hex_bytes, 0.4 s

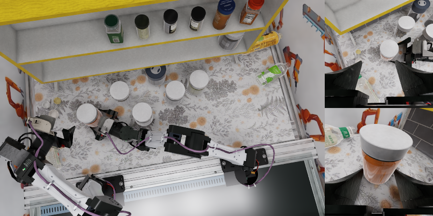R -282 1097 199, -91 -1 42, 42 -14 90, 81. L -365 928 152, 27 42 87, 95 4 -31, 91. Camera 1130, 0 98 22, 100 0 0

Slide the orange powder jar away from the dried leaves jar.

8008008008008008004DC5BE83F90667892A7D80A7
